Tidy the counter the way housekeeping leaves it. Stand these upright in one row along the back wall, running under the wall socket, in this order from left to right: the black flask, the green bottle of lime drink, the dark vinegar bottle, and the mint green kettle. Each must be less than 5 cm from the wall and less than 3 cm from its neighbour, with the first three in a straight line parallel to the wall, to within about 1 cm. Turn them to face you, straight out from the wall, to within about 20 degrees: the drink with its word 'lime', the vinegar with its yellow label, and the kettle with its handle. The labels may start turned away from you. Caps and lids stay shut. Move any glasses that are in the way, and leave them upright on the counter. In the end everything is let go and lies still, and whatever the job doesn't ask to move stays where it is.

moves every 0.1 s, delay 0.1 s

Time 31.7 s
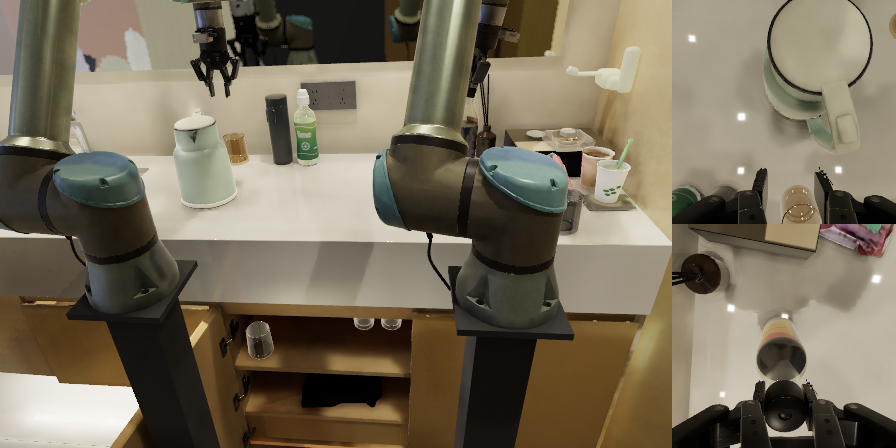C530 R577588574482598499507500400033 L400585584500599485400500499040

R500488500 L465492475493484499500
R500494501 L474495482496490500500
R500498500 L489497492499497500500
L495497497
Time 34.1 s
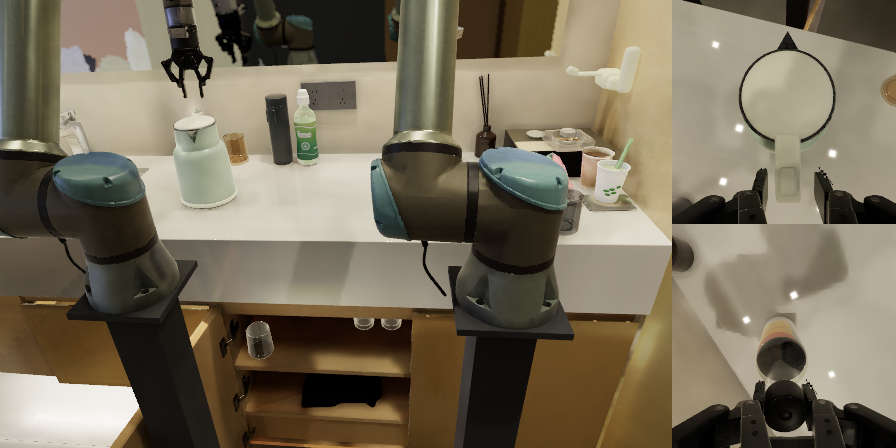C530 R539585588487598512435500424033 L390583577503598479401500484040

R446504522499543500490
R445504523499544500490
R445505523500543500490
R444506523500543500490
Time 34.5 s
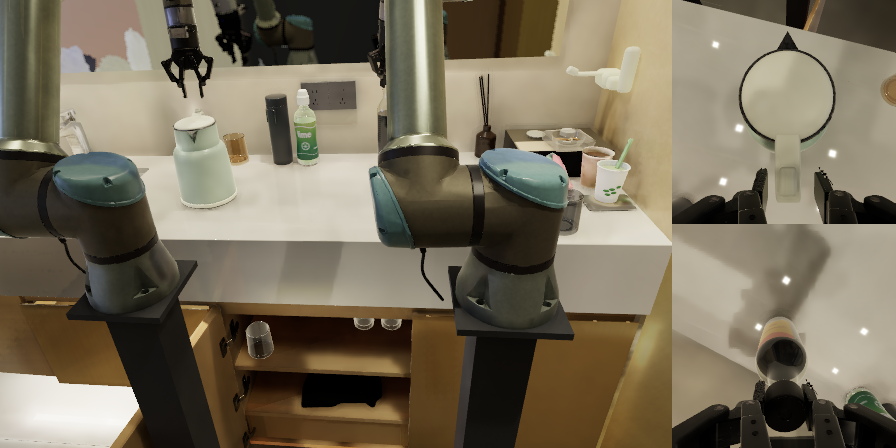C530 R519586596495599516405500470033 L390583577503598479401500484040

R443508523500541500490
R443509524499540500490
R444510523500536500490
R445511523500533500490
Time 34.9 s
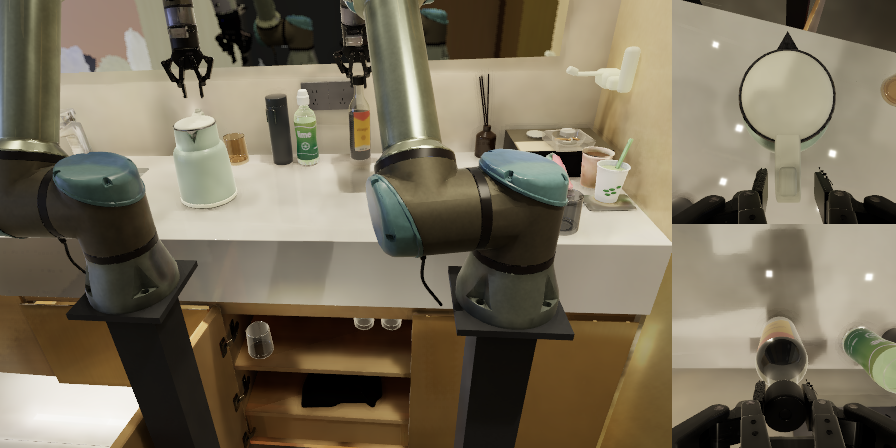C530 R499587604503598517402500520033 L390583577503598479401500484040

R454511519500524500490
R462511516499518500490
R477511509499509500490
R484511506499506500490
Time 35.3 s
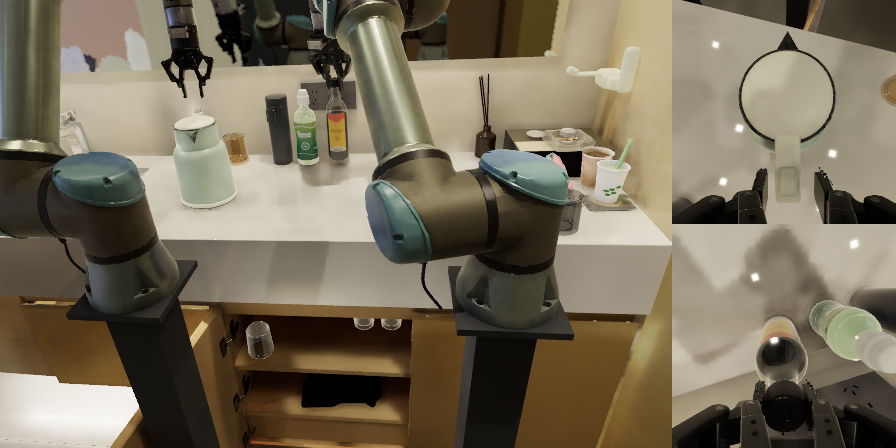C530 R484590610507598516410500544033 L390583577503598479401500484040

R494513502
R497513502
R500511500
R500508500
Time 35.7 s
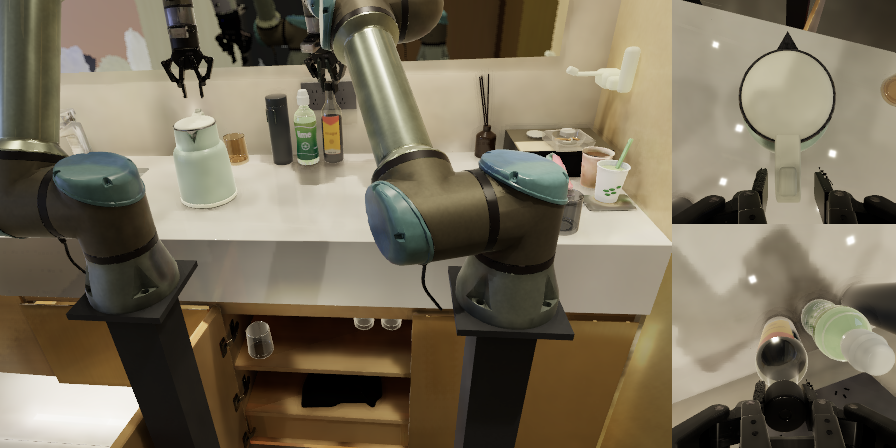C530 R482592610508599515411500546033 L390583577503598479401500484040

R500505499
R500505500
R500505500
R500503500
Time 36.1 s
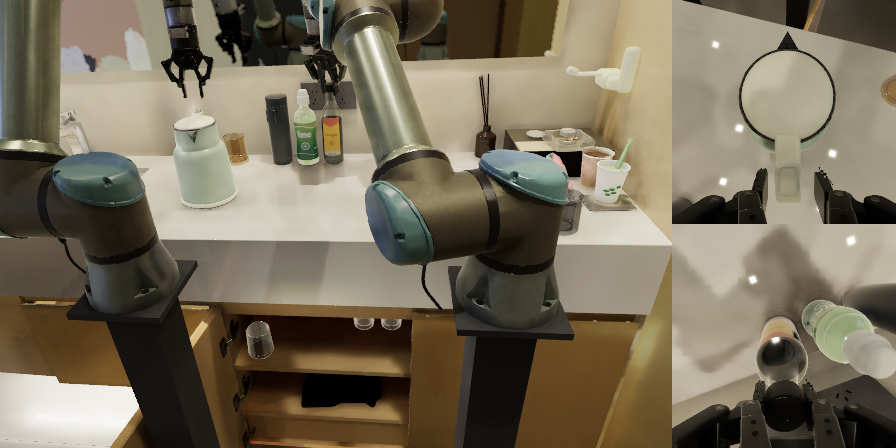C530 R482593610508599515411500546033 L390583577503598479401500484040

R500503499
R500503499
R500503499
R500503499
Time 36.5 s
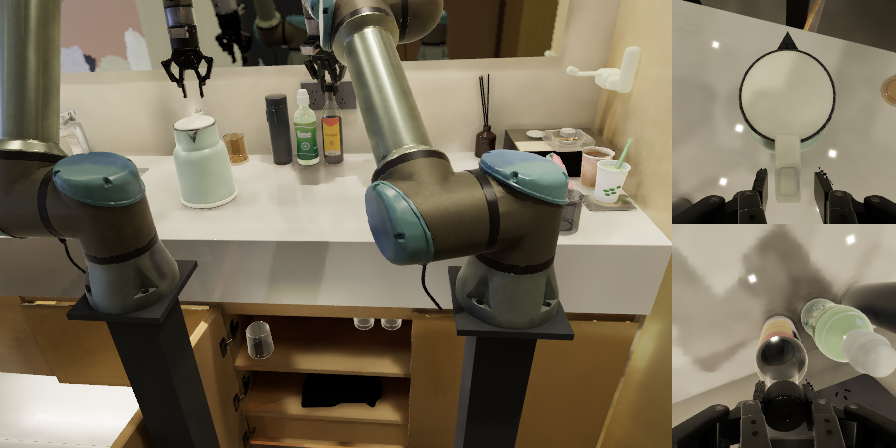C530 R482593611508598516411500546033 L390583577503598479401500484040

R500503499500500500515 L500510498
R500503499500500500515 L501520495
R500503498499500500515 L501535491
R500501499499500500510 L502542490
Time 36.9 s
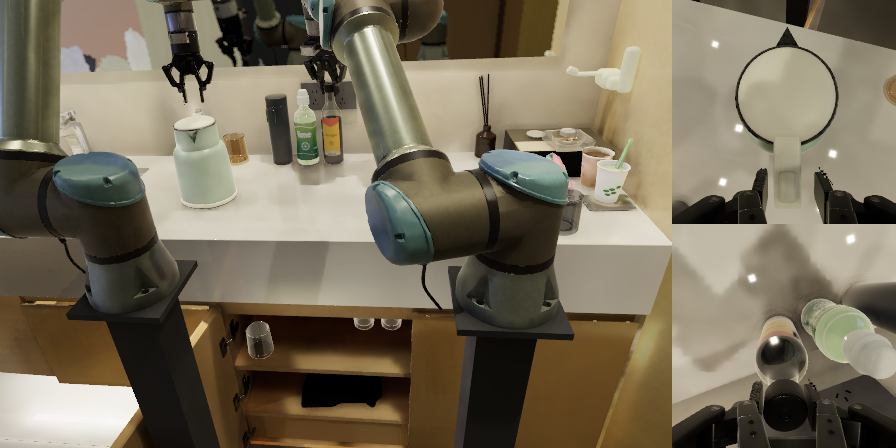C530 R482593610508598516411500546048 L390589575503598479401500484040

R499488498 L502540491
R498475496 L502534493
R501469492 L501524495
R505472490 L501519496
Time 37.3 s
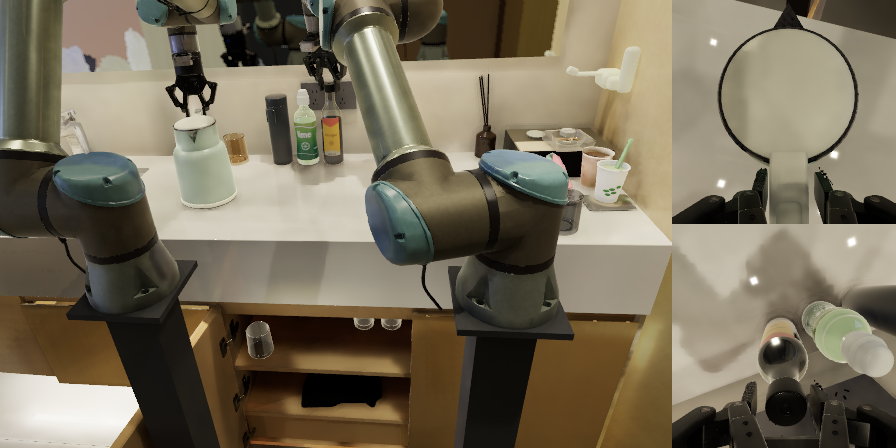C530 R482588609508599515411500546048 L390601572503598479401500484040

R518476480502499499500 L501511496
R529474472 L502507494
R544471459503498498539 L502504494
R551469454503497499539 L502501494
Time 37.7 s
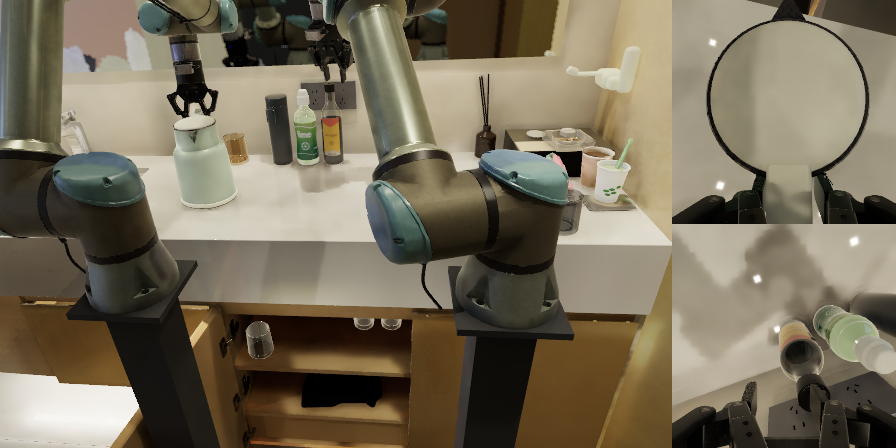C530 R491580600509598517411500545049 L391604570503598479401500484040

R557473448504496498539 L501501497500500500460
R558475448505496498527 L501500498500500500460
R559480448505496498515 L500500500500500500461
R560481448505496498500 L500501500500500500473
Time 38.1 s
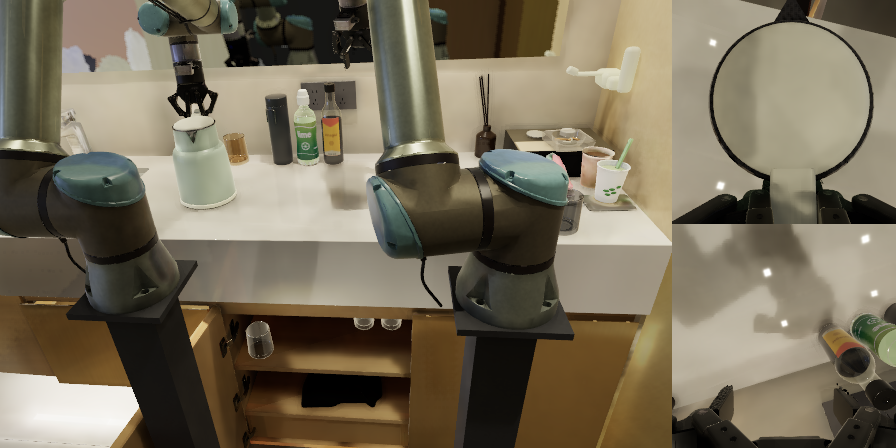C530 R512572582510597522408500540088 L391604570503598479401500484028

R560484448505496498500 L500501500500500500473
R560486448505496498500 L500501500500500500473
R561487449505496498500 L500499500
R561487449505496498500 L500497500
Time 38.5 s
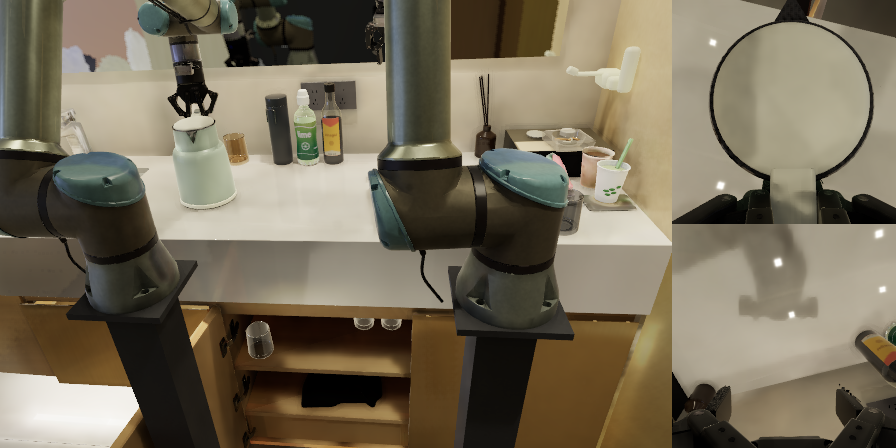C530 R534567563511595529406500535088 L391604570503598479401500484028

R561486448505496498500 L500493500
R560486448505496499500 L500488500
R558486449504496499500 L500483501499500500490
R556486451503497499500 L500481501
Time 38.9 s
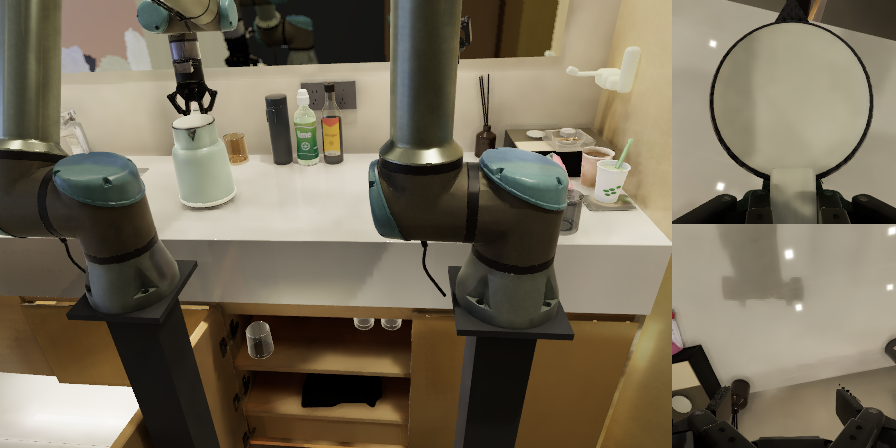C530 R557563545511593535405500531088 L391601569503598478401500484028

R547487459502498499500 L500483501
R538489466 L500486500499500499490
R520494481 L500491501
R508497491 L500495501
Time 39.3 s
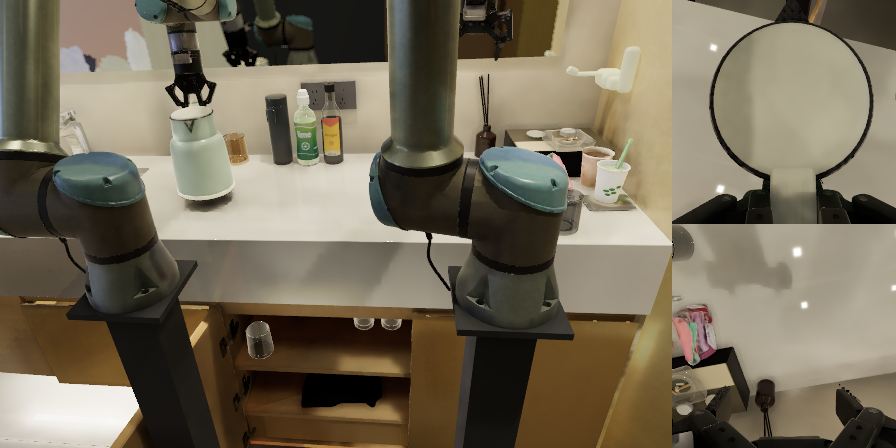C530 R572559533511592536404500529088 L391596570504597477401500484028

hold
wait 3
L511500500500496500490
L522500500500492500490
L542500500500483500490
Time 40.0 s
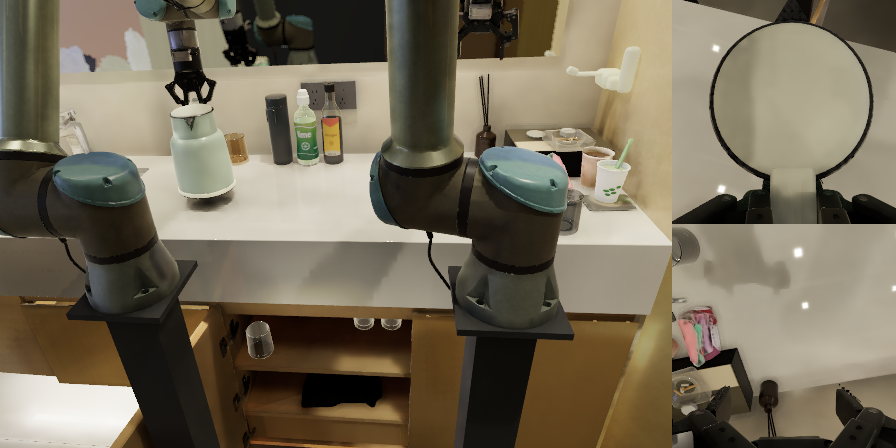C530 R572559532511592536404500529088 L394596570505597477402500480028

L551499499501477500490
L560499498501469500490
L559499497501467500490
L560499496500463500490
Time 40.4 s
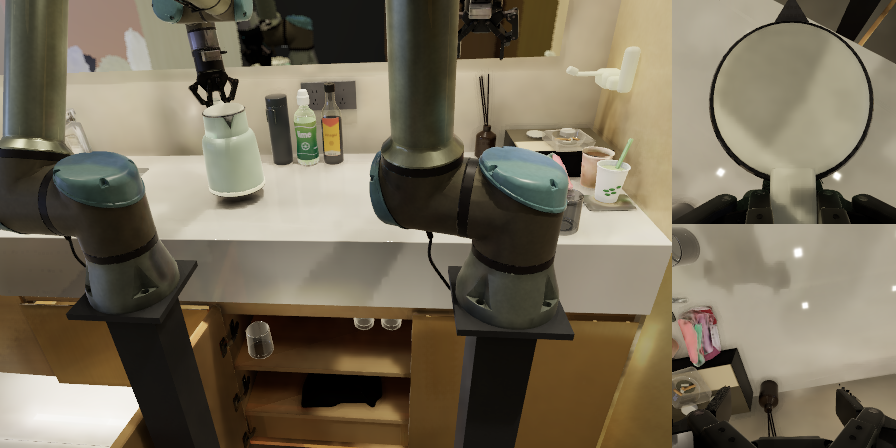C530 R572559532511592536404500529088 L413597569512597481415500448028

L559498496500462500490
L558498495500459500490
L557498495501459500490
L556498494500458500490
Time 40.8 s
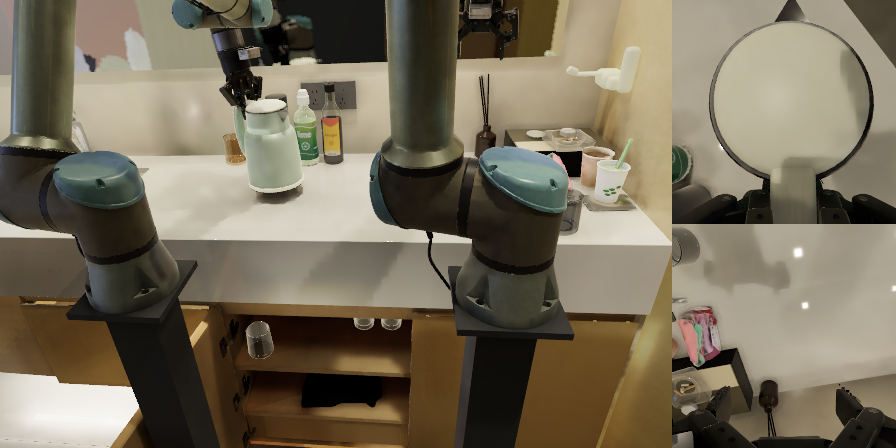C530 R572559532511592536404500529088 L434597568519597489451500413028

L555498494500457500490
L555498494500457500490
L554498494501456501490
L554498495501457501490
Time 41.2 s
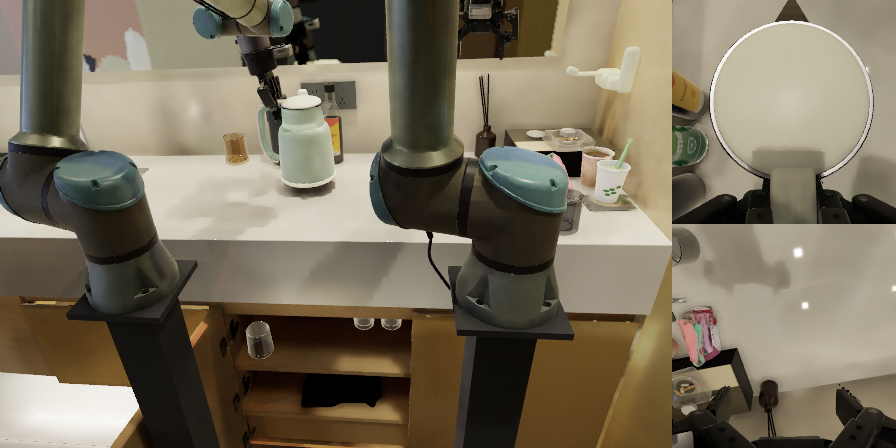C530 R572559532511592536404500529088 L454597566522598500503500400028

L554498495501456500490
L554498496500457500490
L555498496500457500490
L556499499500459500490
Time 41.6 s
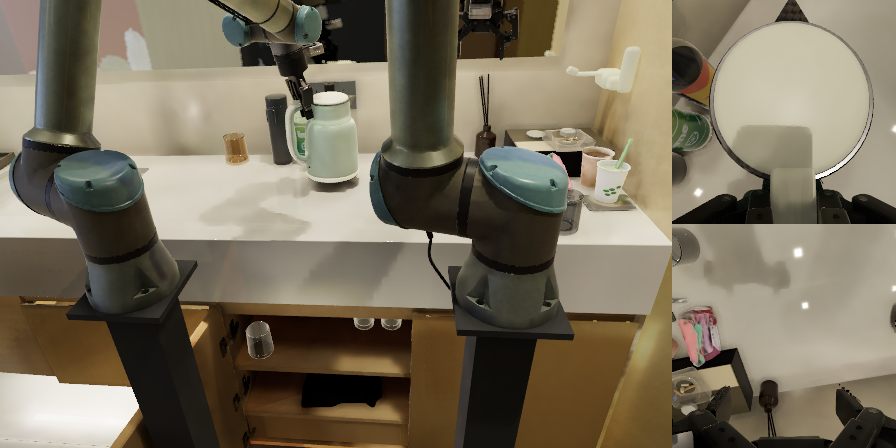C530 R572559532511592536404500529088 L473596565518598511555500416028

L557502500501459500490
L558502505501461500490
L558504507500462500490
L554506518500466500490
